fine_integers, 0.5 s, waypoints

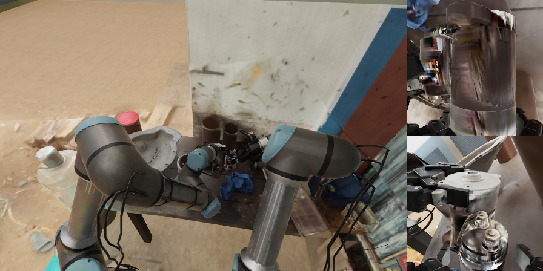R 580 -136 80, -27 87 -41, 82 -2 -57, 88. L 612 -71 139, 75 -29 -59, 23 96 -17, 80. Camera -84 -32 925, 70 4 -71, 6 -100 1
58001,-13596,8012,-16653,-11335,-3864,8760,61246,-7132,13902,1698,22186,-3216,8025

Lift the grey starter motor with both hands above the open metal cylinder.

57896,-13407,7953,-16653,-11332,-3842,4721,61248,-7132,13912,1698,22186,-3213,3988
